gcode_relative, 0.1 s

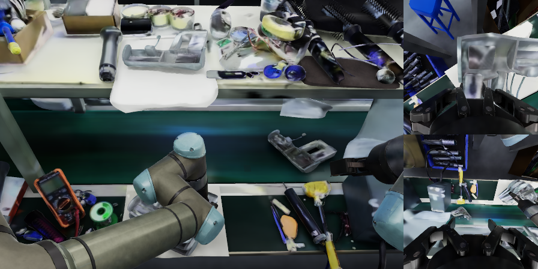R 372 -360 428, 48 0 -88, 0 100 -1, 87. L 443 -22 100, -7 -8 -99, 56 82 -11, 46. Camera -4 -4 952, 68 -3 -73, -2 -100 2

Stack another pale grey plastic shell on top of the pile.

T2 G91 G1 X0.0 Y0.0 Z0.0 A0.0 B0.0 C0.0 S12.1
